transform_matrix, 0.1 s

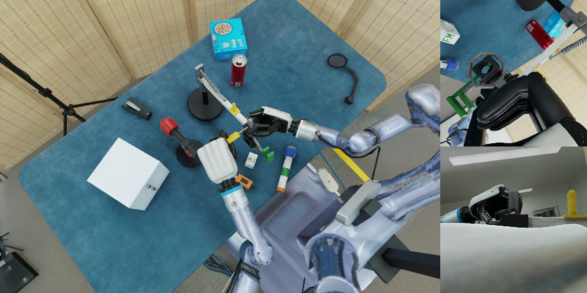R 386 17 216, 17 87 46, 97 -8 -21, 19, tips -21 96 109, -42 110 137, -31 76 72, -48 78 65, -63 79 55. L 398 93 248, 28 -81 -51, 84 -5 54, 15, tips 8 96 109, 30 110 137, 29 79 84, 44 75 72, 59 76 62. Camera 242 261 920, 22 -19 -96, -65 -76 0
right matrix: 0.147 0.975 0.166 0.386 -0.486 -0.075 0.871 0.017 0.861 -0.209 0.463 0.216; gripper: 0.019; thumb: -0.021 0.096 0.109; index: -0.042 0.110 0.137; middle: -0.031 0.076 0.072; ring: -0.048 0.078 0.065; little: -0.063 0.079 0.055
left matrix: 0.466 0.840 0.277 0.398 0.580 -0.054 -0.813 0.093 -0.668 0.540 -0.512 0.248; gripper: 0.015; thumb: 0.008 0.096 0.109; index: 0.030 0.110 0.137; middle: 0.029 0.079 0.084; ring: 0.044 0.075 0.072; little: 0.059 0.076 0.062

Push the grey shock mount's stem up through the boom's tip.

right matrix: 0.147 0.975 0.164 0.385 -0.488 -0.073 0.870 0.017 0.861 -0.208 0.465 0.216; gripper: 0.000; thumb: -0.021 0.095 0.109
left matrix: 0.468 0.840 0.273 0.398 0.575 -0.054 -0.817 0.084 -0.671 0.539 -0.509 0.249; gripper: 0.000; index: 0.030 0.109 0.137; middle: 0.028 0.079 0.084
